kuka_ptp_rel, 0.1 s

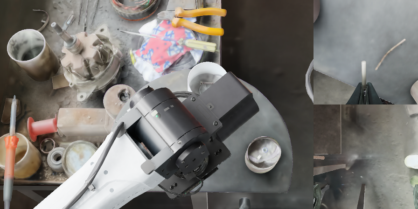R joints -13 77 97 -83 -6 -10, 277 -276 306, 47 0 -89, -2 -100 -1, 98. L joints -50 91 100 -92 -4 -87, 190 18 244, 13 -6 -99, 59 -80 12, 5. Camera 3 -8 905, 41 12 -91, 3 -99 -11

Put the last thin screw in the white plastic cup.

R: GRIP(98.2)
L: PTP_REL {A1 0.00, A2 0.01, A3 0.07, A4 0.00, A5 0.00, A6 0.00}
L: GRIP(0.5)
